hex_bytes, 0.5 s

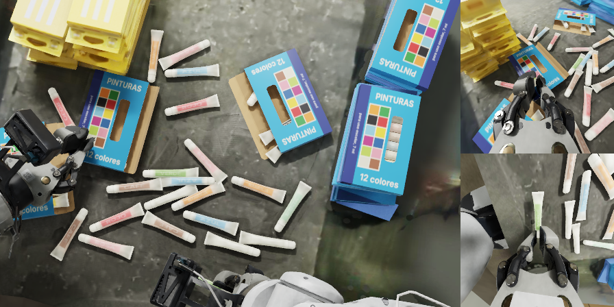R -4 1020 -30, -32 94 12, 40 2 92, 4. L -206 1010 182, 67 42 62, 68 1 -74, 0. Camera 1051, 0 99 16, 100 0 0

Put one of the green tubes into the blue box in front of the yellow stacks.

BD2CFA88D87E6F663BF8F800800800800800800FFF
